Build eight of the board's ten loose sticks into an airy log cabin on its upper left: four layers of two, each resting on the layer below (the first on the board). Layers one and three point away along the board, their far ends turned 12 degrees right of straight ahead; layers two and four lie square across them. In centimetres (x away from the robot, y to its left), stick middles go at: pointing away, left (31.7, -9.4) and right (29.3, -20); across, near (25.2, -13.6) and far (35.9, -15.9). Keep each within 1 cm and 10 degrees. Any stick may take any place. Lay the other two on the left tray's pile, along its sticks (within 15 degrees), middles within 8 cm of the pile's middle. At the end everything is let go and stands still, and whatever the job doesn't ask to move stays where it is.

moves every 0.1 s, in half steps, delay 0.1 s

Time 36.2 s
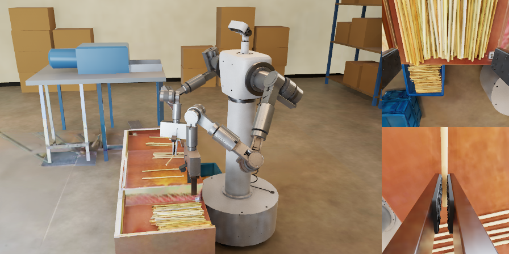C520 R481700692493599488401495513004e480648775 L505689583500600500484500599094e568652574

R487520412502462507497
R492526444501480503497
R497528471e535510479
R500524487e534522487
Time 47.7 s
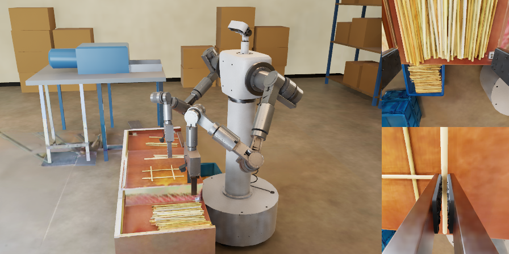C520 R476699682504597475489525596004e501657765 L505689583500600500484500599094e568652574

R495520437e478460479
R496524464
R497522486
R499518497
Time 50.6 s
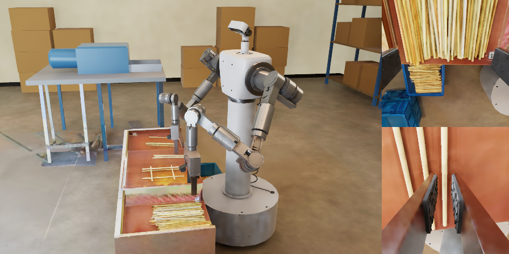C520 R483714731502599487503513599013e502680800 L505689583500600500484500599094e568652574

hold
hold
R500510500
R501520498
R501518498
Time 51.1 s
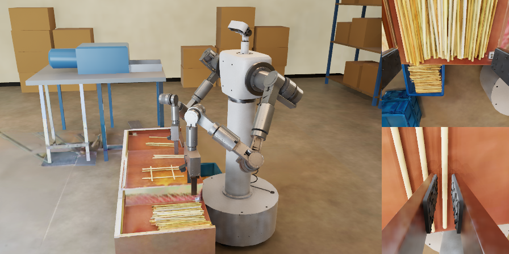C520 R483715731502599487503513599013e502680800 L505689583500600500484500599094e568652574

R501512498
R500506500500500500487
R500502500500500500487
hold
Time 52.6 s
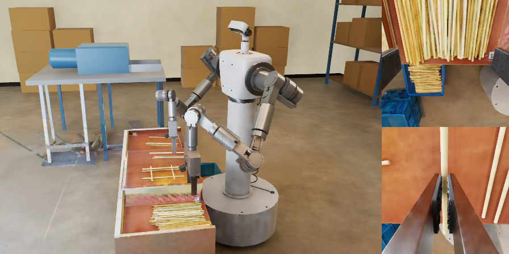C520 R480700698503595469498531595004e499669782 L505689583500600500484500599094e568652574

R494474358475490499496
R494480358475490499496
R494486358477492500496e492454450
R493490359478494501496e491446448
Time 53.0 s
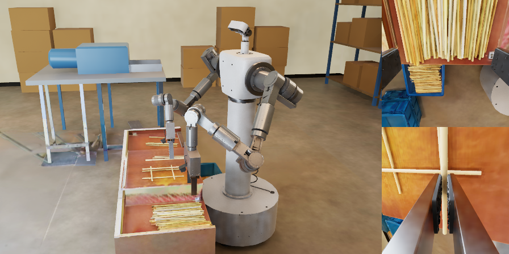C520 R478696667506588452492548587004e500660770 L505689583500600500484500599094e568652574

R495498377483494500496
R497506395487496500496
R498518429494498500496
R500524458
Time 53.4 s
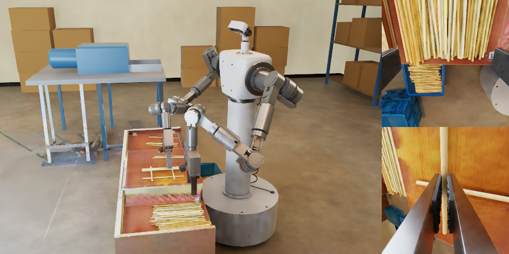C520 R478698644508582444489557582004e499651761 L505689583500600500484500599094e568652574

R499522480
R498516493
R501508498
hold
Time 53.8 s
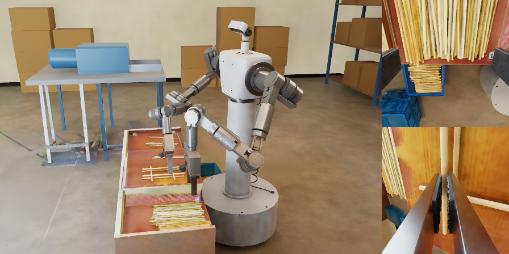C520 R479702641508583444489556582004e496647759 L505689583500600500484500599094e568652574

hold
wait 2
R498500499
R496500501
R497498501500500500514
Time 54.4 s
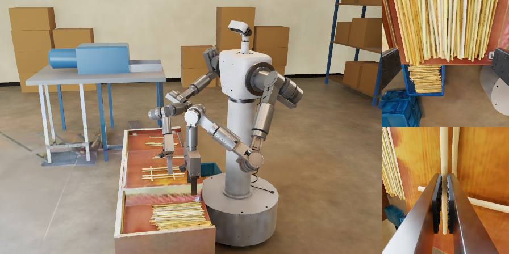C520 R478702642508583444489556582004e496647760 L505689583500600500484500599094e568652574

R497500501500500500509
R501486515
R503470533
R510478574508502501500
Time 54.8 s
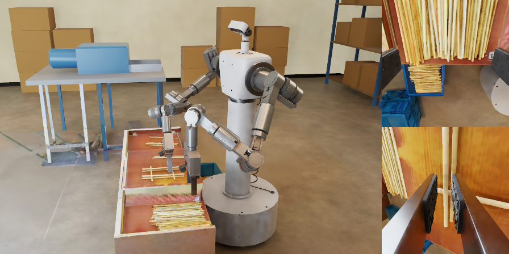C520 R478698645508582444489557581013e494650763 L505689583500600500484500599094e568652574

R518490610515504501500
R523502627519506500500
R525512632523506500500
R527516631525506501500e505540544
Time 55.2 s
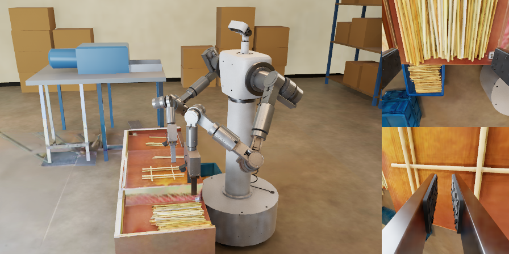C520 R483696670507589455492545589013e492659774 L505689583500600500484500599094e568652574

R527516631527506501500e509538539
R529520632527506501500
R527522631525506502500
R527526626523506502500
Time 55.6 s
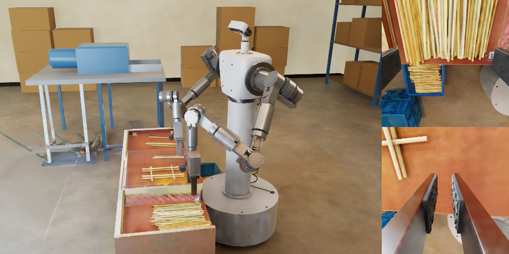C520 R490700699504596474496526596013e493667784 L505689583500600500484500599094e568652574

R528530625521506501500
R524534604515504499500
R520536586511502500500
R513536553506500500500
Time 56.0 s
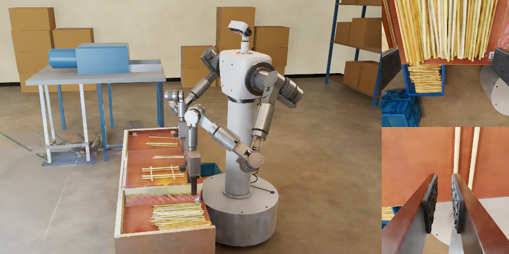C520 R495707722502599485499515599013e495674794 L505689583500600500484500599094e568652574

R507534528
R502526511
R501520503
R500508500
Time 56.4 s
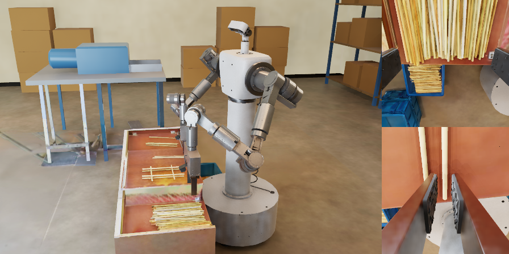C520 R496712726503599487499513599013e496677800 L505689583500600500484500599094e568652574

hold
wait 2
R500510500
R501520498
R501518498
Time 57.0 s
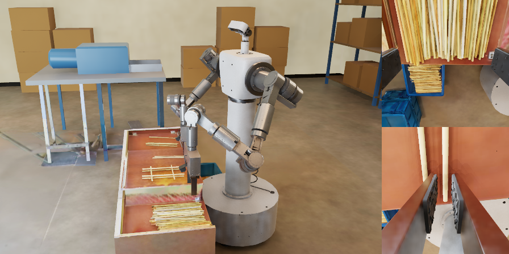C520 R496714726503599486499514599013e497678800 L505689583500600500484500599094e568652574

R501512498
R500506500500500500487
R500502500500500500487
hold
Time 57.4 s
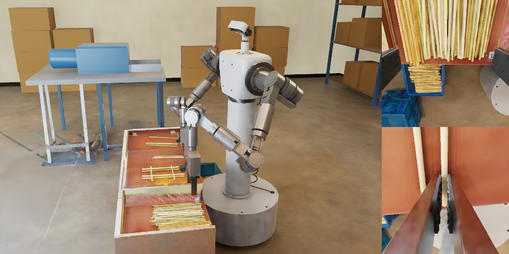C520 R496716725503599487499514599004e497678801 L505689583500600500484500599094e568652574

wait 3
R498476499499494502497
R496452499501488503497
R483436464502456507497
R472428430502426513497
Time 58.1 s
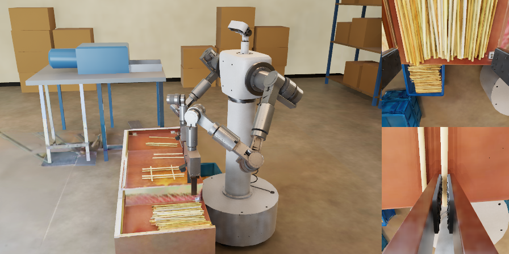C520 R495711725502599488488512599004e494674798 L505689583500600500484500599094e568652574

R468444418500418517497
R469464415502414518497
R469474415503414516497e479436435
R470478417503416516497e494446440
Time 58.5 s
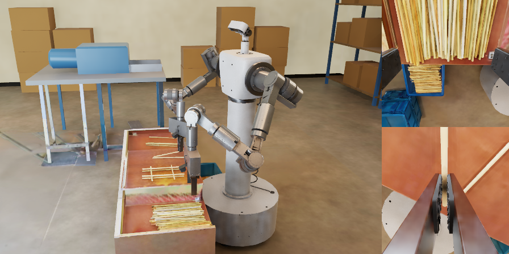C520 R488700705497599489423505564004e482656782 L505689583500600500484500599094e568652574

R472486413503416516497
R469490408501414515497
R469498408501426515497e517456440
R469506408502436513497e538468435
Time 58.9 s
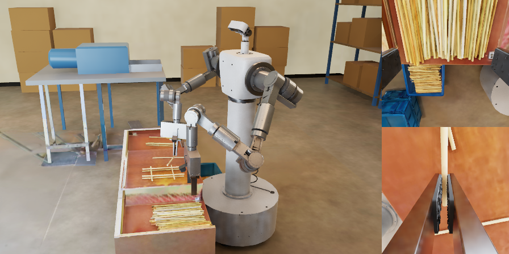C520 R482699688493599487401495512004e480646771 L505689583500600500484500599094e568652574

R484518433500464506497
R493526461499490502497
R498522482
R500516494e529520491
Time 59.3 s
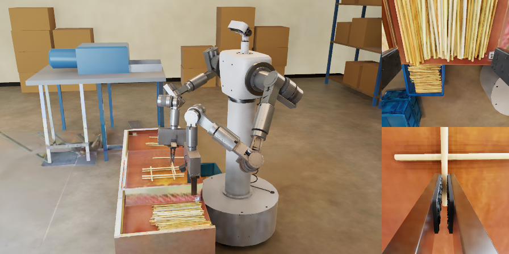C520 R478703676492599486401491488004e487643763 L505689583500600500484500599094e568652574

R501510498e525520494
R504504499
hold
hold
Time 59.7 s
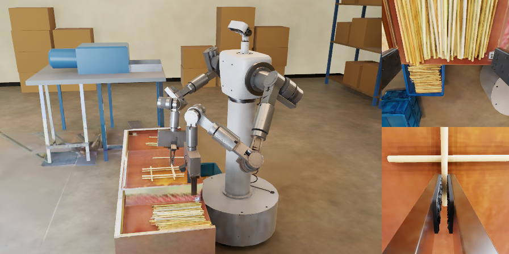C520 R478705675492599486401490488004e489645762 L505689583500600500484500599094e568652574

R500500500500500500514
R500500500500500500510
R503482514501506498500
R510466527499514497500
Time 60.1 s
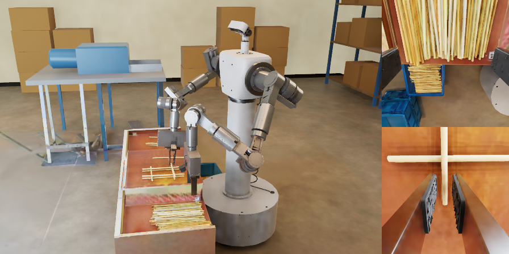C520 R479704676492599486401491489014e490646763 L505689583500600500484500599094e568652574

R518476555498546493500e517546525
R526490582498574487500e531570537
R528502582497582484500
R524508575497584484500
